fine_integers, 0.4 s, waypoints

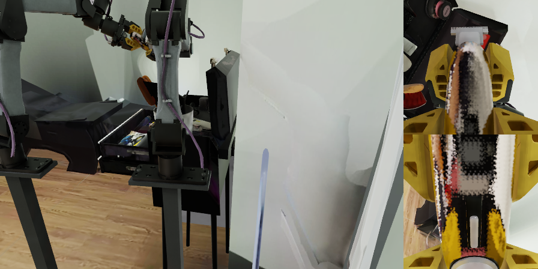R 453 -57 282, 49 87 -6, 50 -22 84, 32. L 413 -30 313, 32 -85 -43, 49 -24 84, 32. Camera -619 -388 409, 91 11 -41, 12 -99 0
45298,-5699,28220,-11655,-19352,-21233,3205,41341,-3042,31296,18731,7372,-185,3222

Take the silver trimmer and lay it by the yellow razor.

45351,-5685,28276,-11605,-19347,-21212,5388,41687,-3077,31084,18674,7561,-14,0
